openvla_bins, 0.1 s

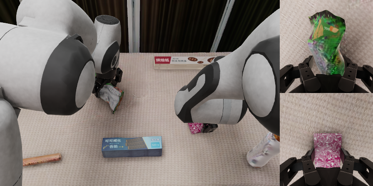R 228 109 904, 0 58 82, 24 79 -56, 54. L -138 -7 972, -13 65 75, 80 -38 47, 61. Camera 821, 0 -58 -82

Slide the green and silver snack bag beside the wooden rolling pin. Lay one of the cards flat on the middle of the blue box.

126 121 118 128 127 127 132 114 134 124 128 128 128 185
